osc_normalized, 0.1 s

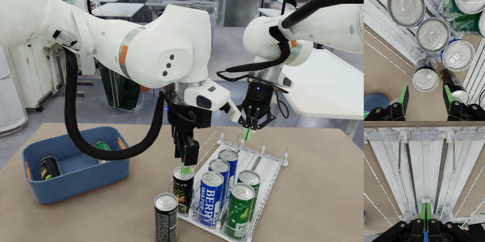R 555 -204 115, -37 22 -90, -52 -86 0, 0. L 364 -4 158, 0 1 -100, -97 -25 0, 61. Camera -153 9 562, 87 -1 -49, 0 -100 3

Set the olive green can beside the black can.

[0.000, 0.000, 0.000, 0.000, 0.000, 0.000, 1.00, 0.001, 0.001, -0.076, 0.000, 0.000, 0.000, -0.49]
